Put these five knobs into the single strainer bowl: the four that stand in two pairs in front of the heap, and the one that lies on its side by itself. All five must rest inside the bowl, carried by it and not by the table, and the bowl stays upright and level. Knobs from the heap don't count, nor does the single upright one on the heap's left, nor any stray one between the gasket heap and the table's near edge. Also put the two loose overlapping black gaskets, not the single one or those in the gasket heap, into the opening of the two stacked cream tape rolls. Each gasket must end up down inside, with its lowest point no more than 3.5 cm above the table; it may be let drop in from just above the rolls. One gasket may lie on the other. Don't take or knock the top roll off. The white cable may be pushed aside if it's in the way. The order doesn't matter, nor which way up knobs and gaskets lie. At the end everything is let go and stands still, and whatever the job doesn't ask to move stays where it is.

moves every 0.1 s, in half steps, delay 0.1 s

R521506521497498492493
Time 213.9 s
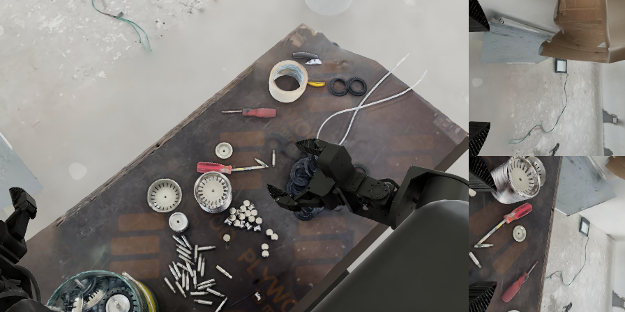C572 R523716317434558547558500582106e626628251 L386689289449557564578500562105e476650189

R539514543492496485493
R549510560492494482494
R529502542497496489500e517494544
R528502544498496490493e514494545
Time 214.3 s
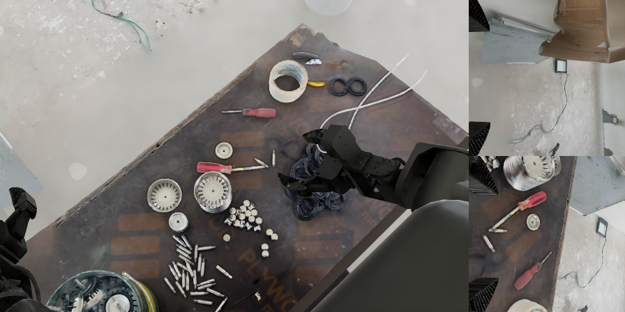C572 R532719325439567542555498583099e629628257 L386689289449557564578500562105e476650189

R538512545492494485493
R547510561493494481495
R527502542497496489500
R527502542497496489493
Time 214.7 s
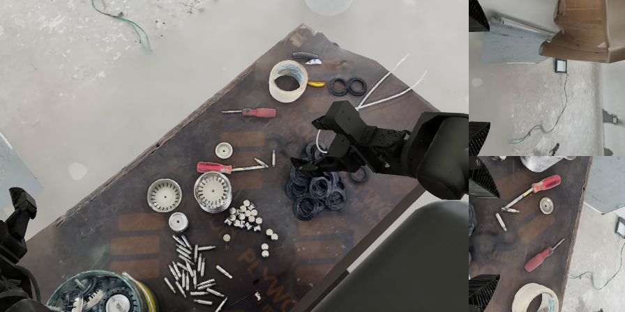C572 R539721333445575536552497585093e631626267 L386689289449557564578500562105e476650189

R539512546492496485493
R548510564493494481494
R529506542495496488500
R529504545497496489493
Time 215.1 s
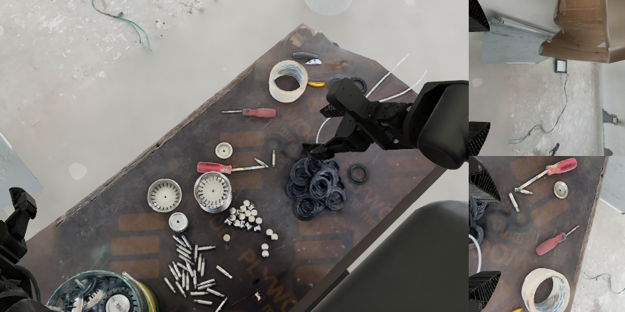C572 R547723342452583530549497587086e631626276 L386689289449557564578500562105e476650189

R542514546492496485493
R550512564493496481495
R528506541497496489500
R528506541497496489493
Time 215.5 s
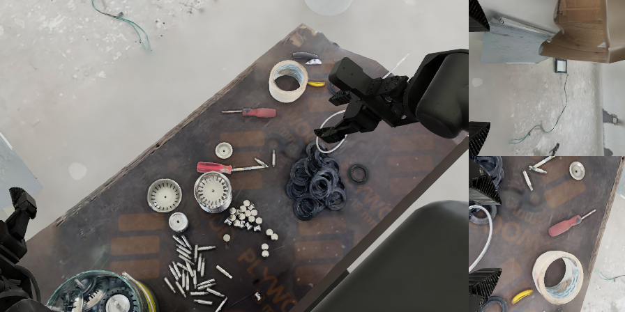C572 R555726350460589524546496589080e630624286 L386689289449557564578500562105e476650189

R541514544491496484493
R547512561493496481495
R529506542497496489500
R531510538495496488495
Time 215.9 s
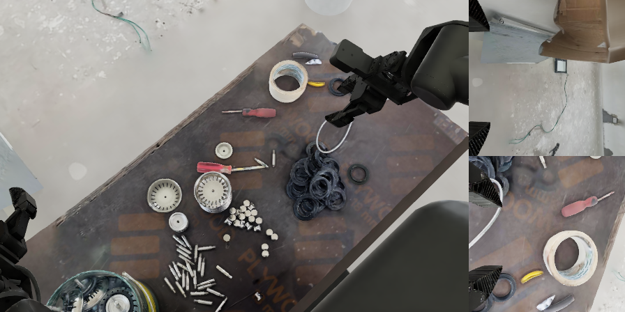C572 R562728359469594518543497590074e627623297 L386689289449557564578500562105e476650189

R541518544491494484495
R546518560493494481500
R531512541498498487500
R528518535495498488500
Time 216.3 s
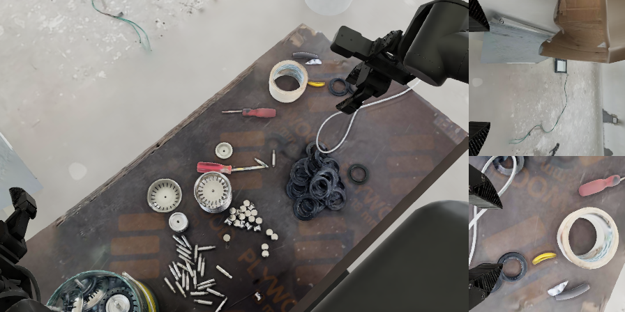C572 R570732367479597512539497592070e622621307 L386689289449557564578500562105e476650189

R539528540491494484500
R543526554492494482500
R526516540497498489500
R519516530497498492500
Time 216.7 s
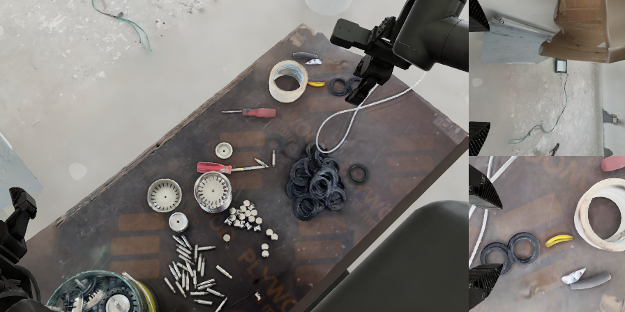C572 R577737374489599506536499593070e615622314 L386689289449557564578500562105e476650189

R518522524495496490500
R515522522497498492500
R507518517497498495500
R509514514497498495500
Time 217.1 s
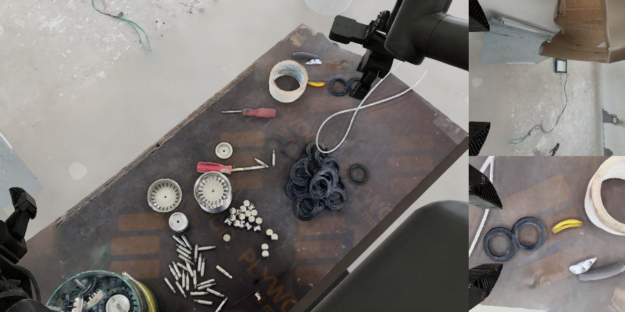C572 R581741378495600502534499594070e609624317 L386689289449557564578500562105e476650189

R505512512498500496500
R505510510498500496500
R503510508
R503510508498498496500
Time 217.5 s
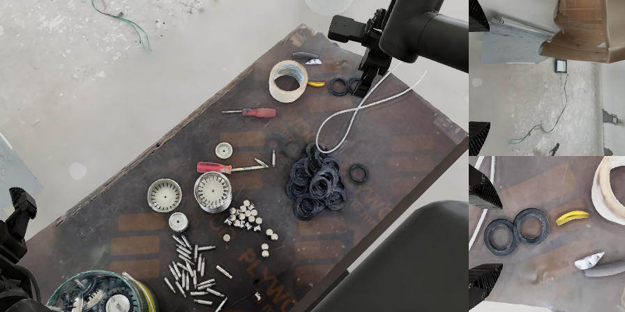C572 R583743380498600501533500594070e604625319 L386689289449557564578500562105e476650189

R506510508
R499506507
hold
hold
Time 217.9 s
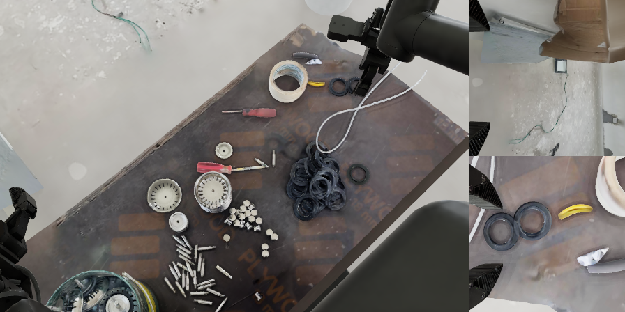C572 R584744382500600500533500594070e601626320 L386689289449557564578500562105e476650189

hold
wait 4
R496506496
R493512493
R493512493
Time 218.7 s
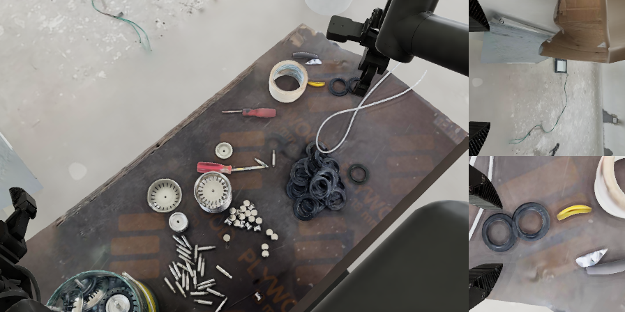C572 R583746381500600500533500595070e600627319 L386689289449557564578500562105e476650189

R497512497
R497512500
R499514499
R499510501
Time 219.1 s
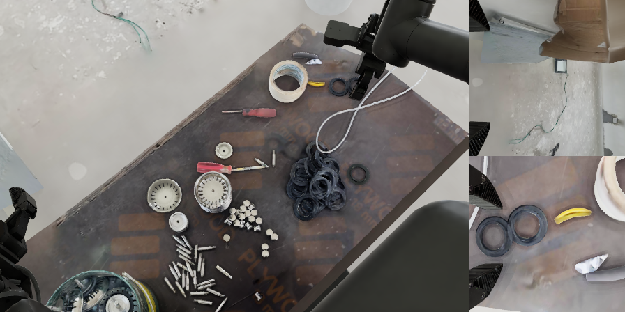C572 R582748380500600500533500595070e598628319 L386689289449557564578500562105e476650189

R501504501499500499490
R499500501499500499490
R499500501500500500475
R500500500500500500480
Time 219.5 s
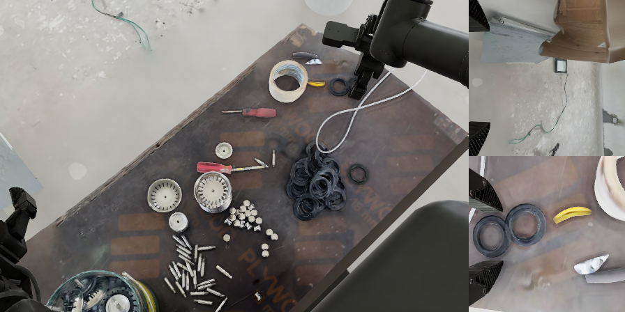C572 R582749380500600500532500595057e597628319 L386689289449557564578500562105e476650189

R501500499500500500486
R503500500500500500490
R503500500500500500490
R503500500500500500490
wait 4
R483462498
R466422499
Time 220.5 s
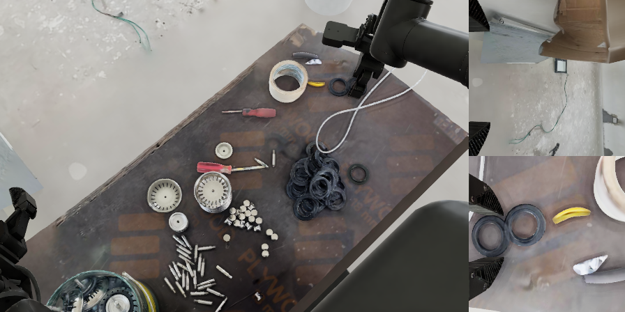C572 R582746379501600499533501594054e598627320 L386689289449557564578500562105e476650189

R432416507
R414434504
R406460500
R412478505
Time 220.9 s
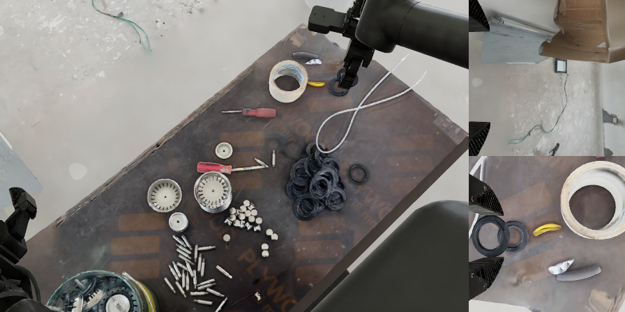C572 R568733380501600500533500594054e600624322 L386689289449557564578500562105e476650189

R419488500
R421490502
R424492502
R428494500
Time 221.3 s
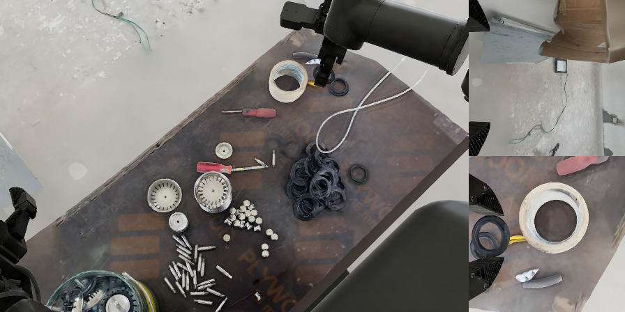C572 R553731380500600500532500595054e591626324 L386689289449557564578500562105e476650189

R451496501
R460500502
R466504502
R462504501
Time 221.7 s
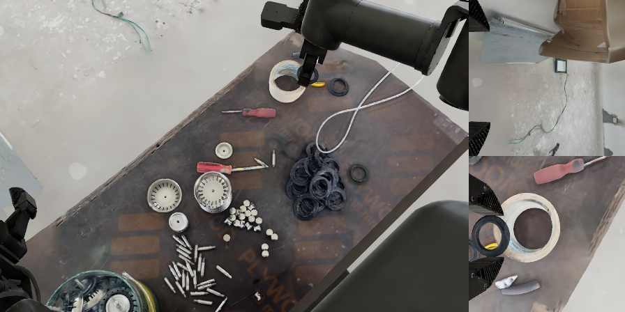C572 R544732380500600499532500595054e583627324 L386689289449557564578500562105e476650189

R469502502
R475500501
R477500501
R480500501
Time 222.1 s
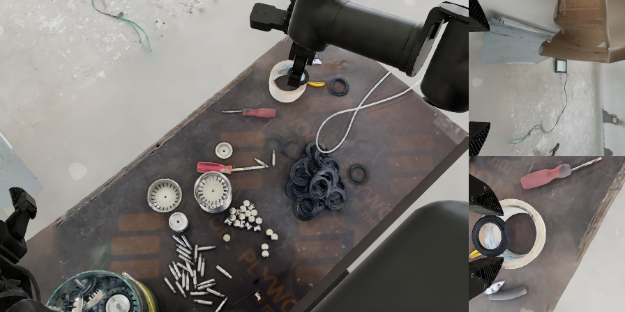C572 R540733380500600499532501595054e578628324 L386689289449557564578500562105e476650189

R480500501
R482500502
R482500502
R487498502
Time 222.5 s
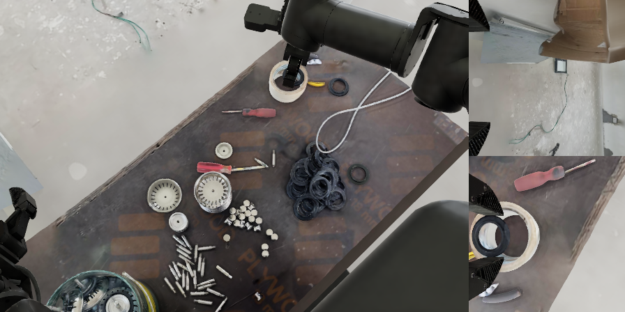C572 R537733380500600499533501595054e576628324 L386689289449557564578500562105e476650189

R493498502
R496498502
R496498502
R496498502
R496498502
R496498502
R496498502
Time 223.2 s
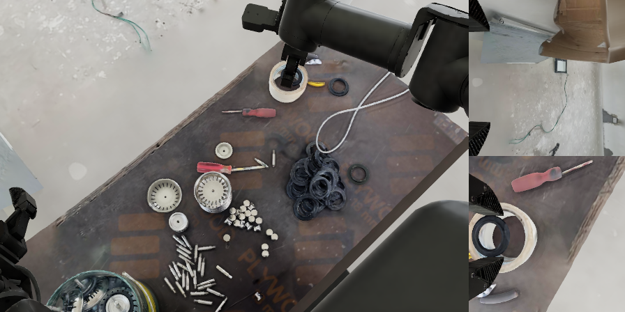C572 R536733380500600499532501595053e575628324 L386689289449557564578500562105e476650189

hold
hold
hold
hold
R501498501500502500517
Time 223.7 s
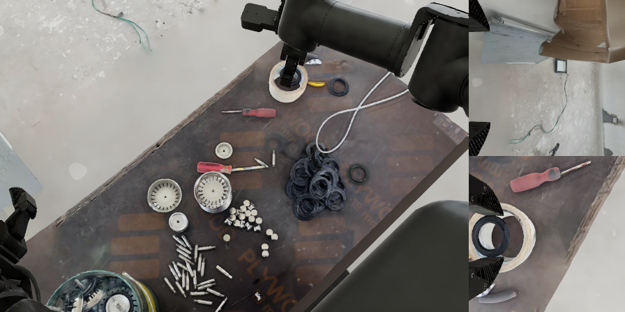C572 R536733380500600500532500595053e575628325 L386689289449557564578500562105e476650189

R501496501500502500517
R500496500500500500513
R497498500500500500505
hold
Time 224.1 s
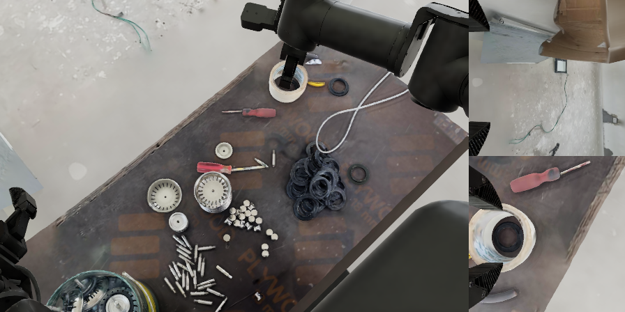C572 R536732380500600500533500594068e575628325 L386689289449557564578500562105e476650189

hold
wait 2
R531496498
R559490499
R574490501
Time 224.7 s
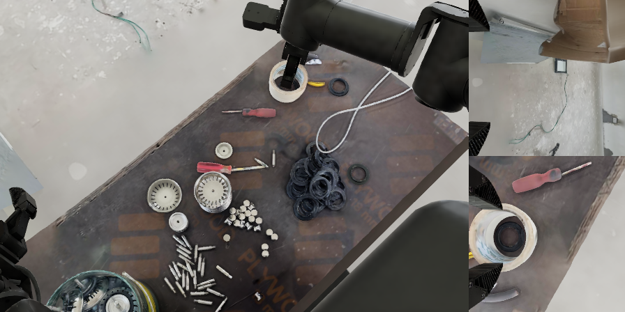C572 R541731380500600500533500594068e579628324 L386689289449557564578500562105e476650189

R571500499
R571508496
R569510497
R562524499
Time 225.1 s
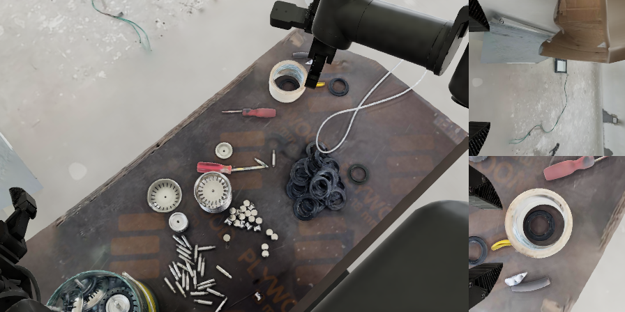C572 R554732380500600500533500594068e590627323 L386689289449557564578500562105e476650189

R557536500
R556536497
R537520498
R527518500
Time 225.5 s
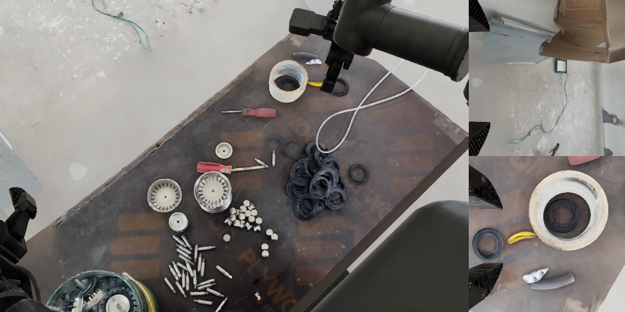C572 R563738380500600500533500594068e594627322 L386689289449557564578500562105e476650189

R524522500
R527524497
R520520496
R515514498
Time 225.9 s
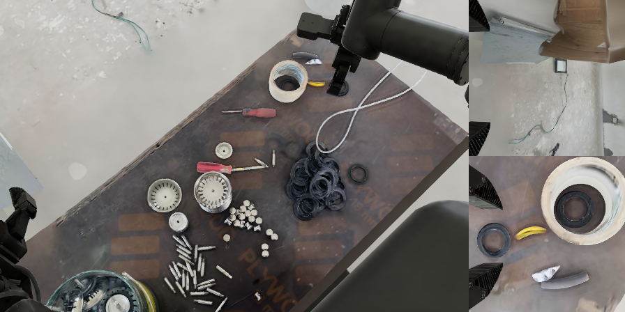C572 R567742380500600500533500594068e595628321 L386689289449557564578500562105e476650189

R514512499
R514512499
R513512498
R513512498
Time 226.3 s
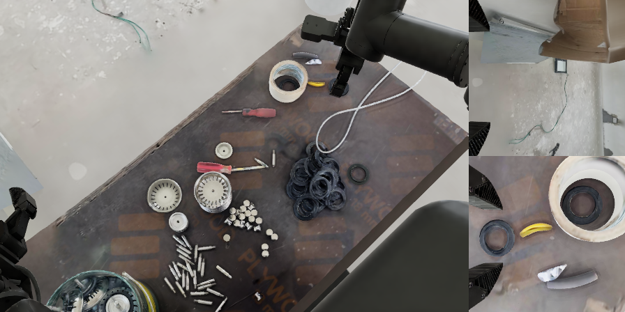C572 R570744380500600500533500594068e594628321 L386689289449557564578500562105e476650189

R510510498
R507506498
R501504499
hold
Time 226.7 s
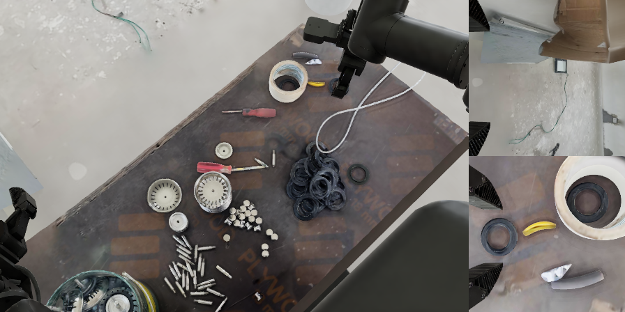C572 R571745380500600500533500594068e594629320 L386689289449557564578500562105e476650189

hold
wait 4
R500506500
R500512503
R499514501
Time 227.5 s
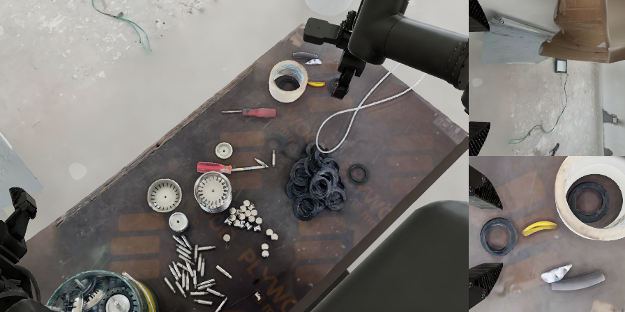C572 R571746380500600500533500594068e593629320 L386689289449557564578500562105e476650189

R499514501
R499514501
R500510500
R499504499500500500491
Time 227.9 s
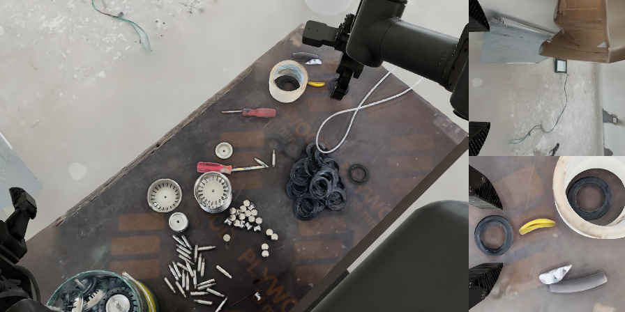C572 R571749381500600500533500594068e590630320 L386689289449557564578500562105e476650189

R499502499500500500491
R499502499500500500476
R501500499500500500480
R500500500500500500486
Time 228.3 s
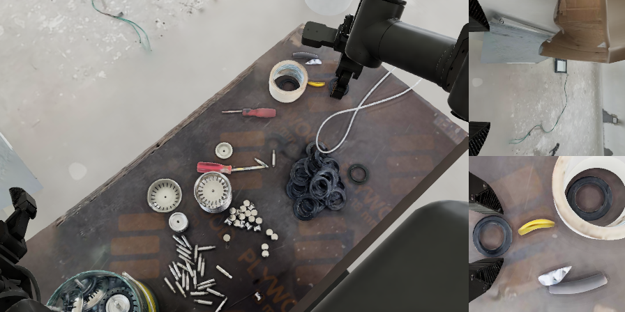C572 R570749380500600500533500594054e590630320 L386689289449557564578500562105e476650189

R503500500500500500489
R503500500500500500489
R503500500500500500489
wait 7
R484458499
R469416499
R438410506
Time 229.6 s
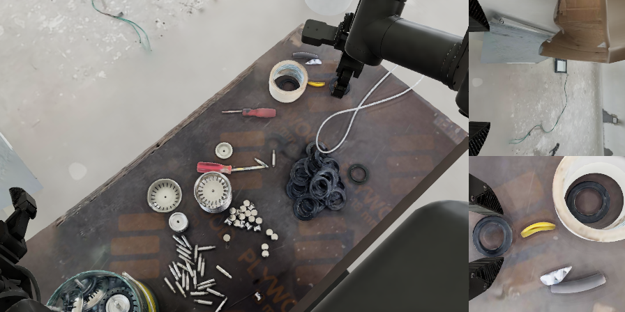C572 R568741380501600500534500594054e592629321 L386689289449557564578500562105e476650189

R418428502
R411458501
R414480504
R425494497
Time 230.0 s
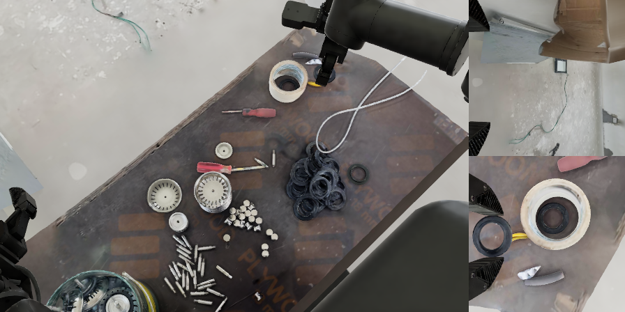C572 R553731380501600500533500594054e591626323 L386689289449557564578500562105e476650189

R451496501
R460500502
R463504502
R459504498
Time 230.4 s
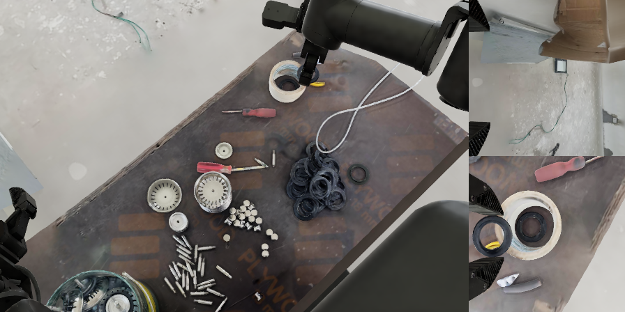C572 R545732380500600500533500594054e583628324 L386689289449557564578500562105e476650189

R467502500
R475502501
R480500501
R480500501
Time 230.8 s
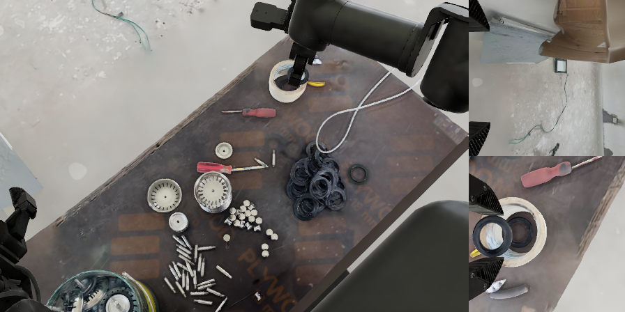C572 R540732380500600500533500594054e578628324 L386689289449557564578500562105e476650189

R480500501
R480502501
R480502501
R486500501
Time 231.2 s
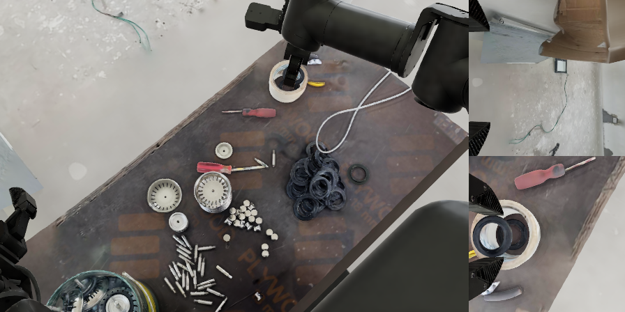C572 R537733380500600500533500594054e576628324 L386689289449557564578500562105e476650189

R492498500
R496498502
R496498502
R496498502
R496498502
R496498502
hold
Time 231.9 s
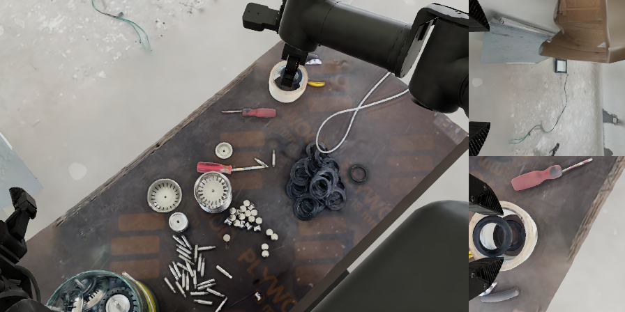C572 R537733380500600500533500594054e575628324 L386689289449557564578500562105e476650189

hold
hold
hold
R500498500500500500516
R500496500500500500516
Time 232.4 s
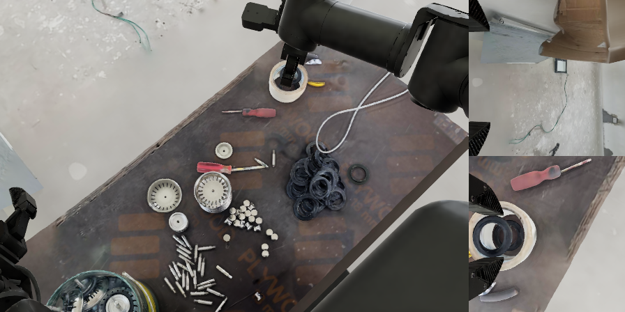C572 R536733380500600500533500594056e575628324 L386689289449557564578500562105e476650189

R500496500500500500513
R503498503500500500506
R506500503
R506500503
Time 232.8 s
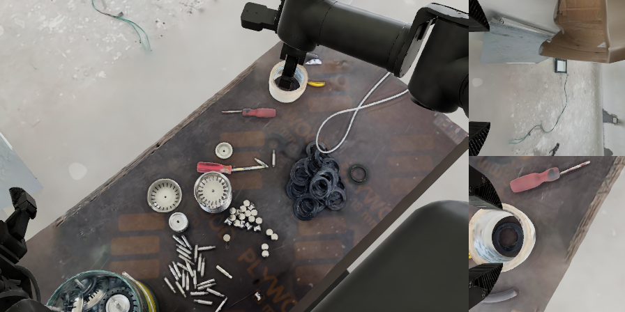C572 R536732380500600500533500594069e575629324 L386689289449557564578500562105e476650189

R503500503
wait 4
R497500470500506500494
R491500441500510500494
R487504421499512501495
R490504448499508501500
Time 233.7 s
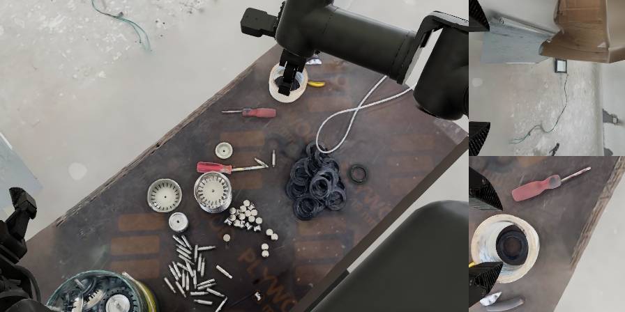C572 R535732372501600501539499592064e578632321 L386689289449557564578500562105e476650189

R490504448496512502493
R491502438500522500494
R483504420499524501495
R484504419497526503492
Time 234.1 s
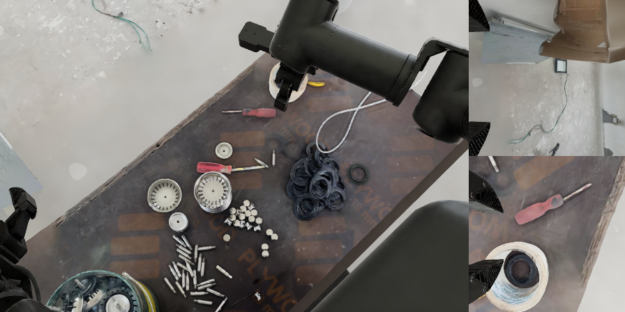C572 R533732360501600501550499587059e580637315 L386689289449557564578500562105e476650189

R487502424497526503493
R493494427500530500495e535498497
R492492413499536499492e526520464
R490492403499538499493e518538435
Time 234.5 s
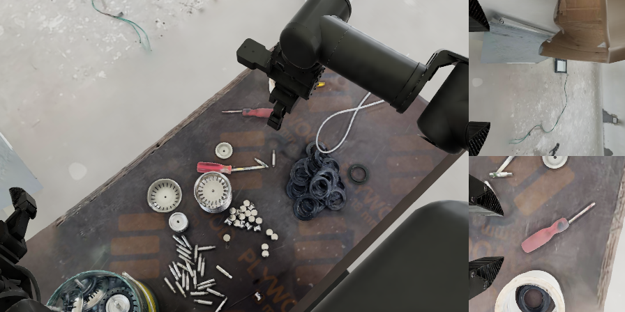C572 R530733350500600501561499580051e582640309 L386689289449557564578500562105e476650189

R487494397497540500495e508550410
R488496396497538500492e502552395
R492500401496536502493e504546394
R492506410496532502495
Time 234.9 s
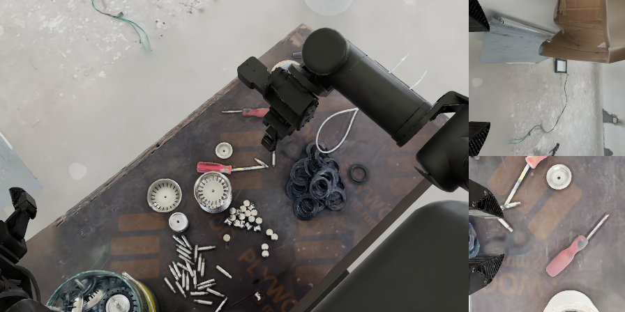C572 R527732332500600501578499563042e583647295 L386689289449557564578500562105e476650189

R493504424499528501492
R487502421499526501493e526512432
R490502424497526500495e535504443
R495506421499522499491
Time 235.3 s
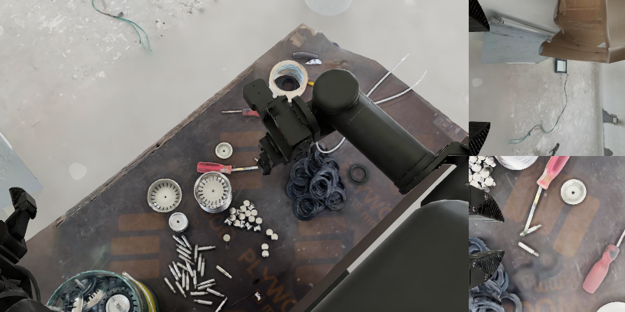C572 R525732318500600501589500546035e585651279 L386689289449557564578500562105e476650189

R491504420499524501493
R490502418499524501495e526498438
R491502423499524499500e530494449
R493504421499522499500
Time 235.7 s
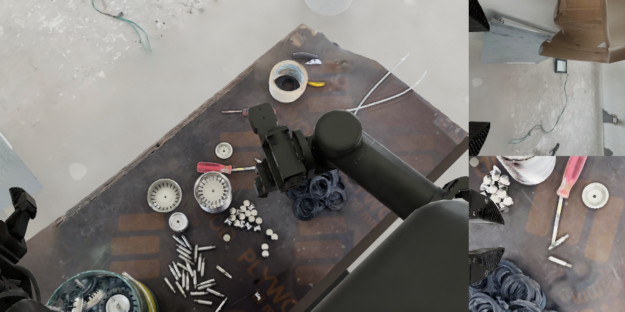C572 R522733303500600501596500528029e589651266 L386689289449557564578500562105e476650189

R490504421497522500500
R488506420497524500500e520488448
R490510421499526501500e524486458
R497508449499512501500e522492482 Le500500500
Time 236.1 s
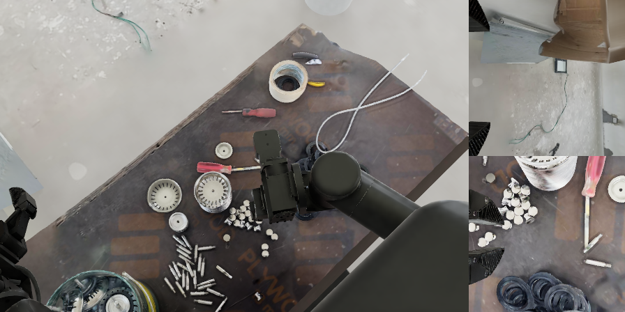C572 R519734289500600501599500510029e592650256 L386689289449557564578500562105e476650189

R499506453497510500500
R498504472500510500500
R495514461e513498504
R495520469500504500500e515500519
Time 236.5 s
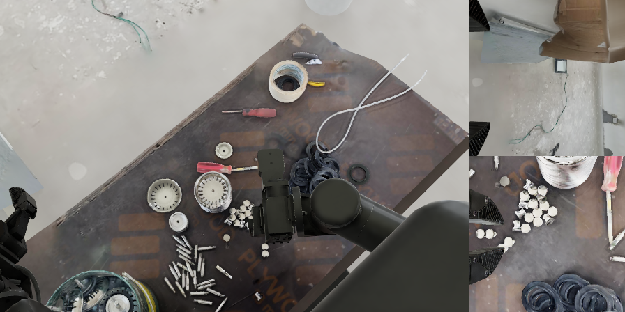C572 R518736282499600500600501504029e594648252 L386689289449557564578500562105e476650189

R500520470
R497516476
R499514480499502499500e508502521
R500512482e512502529
